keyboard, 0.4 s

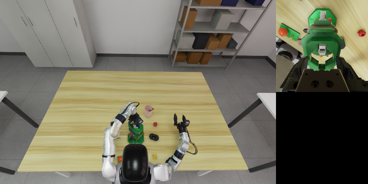R 327 855 505, -1 -8 100, -94 -34 -4, 66. L 6 867 437, 19 96 -18, 67 0 74, 58. Camera 1116, 2 76 65, 100 -3 0

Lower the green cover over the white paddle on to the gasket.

L> d1 f7 s1 x41
